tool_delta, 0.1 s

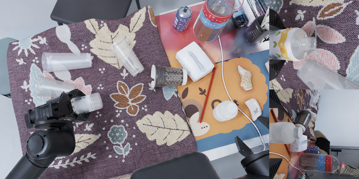R 392 919 106, -62 18 76, 77 0 63, 108. L -191 953 181, 35 91 24, -28 -15 95, 63. Camera 1030, 0 97 25, 100 0 0

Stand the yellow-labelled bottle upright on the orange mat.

R500500500500500500499 L495504483499500500494
